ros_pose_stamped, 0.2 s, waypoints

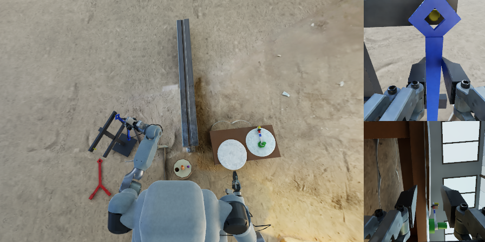R 207 -392 138, 100 5 5, -5 -6 100, 30. L 559 420 294, 41 86 -30, 90 -43 0, 18. Camera 79 -26 1516, 36 1 -93, 0 -100 -1
right_pose: {position: {x: 0.2070, y: -0.3916, z: 0.1380}, orientation: {x: 0.489, y: 0.486, z: 0.538, w: 0.486}}
right_gripper: {position: 0.0302}
left_pose: {position: {x: 0.5585, y: 0.4203, z: 0.2937}, orientation: {x: -0.680, y: -0.431, z: -0.502, w: 0.316}}
left_gripper: {position: 0.0176}

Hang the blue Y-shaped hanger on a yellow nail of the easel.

right_pose: {position: {x: 0.2068, y: -0.3916, z: 0.1380}, orientation: {x: 0.489, y: 0.485, z: 0.538, w: 0.486}}
right_gripper: {position: 0.0296}
left_pose: {position: {x: 0.5616, y: 0.4257, z: 0.2935}, orientation: {x: -0.679, y: -0.432, z: -0.503, w: 0.315}}
left_gripper: {position: 0.0000}
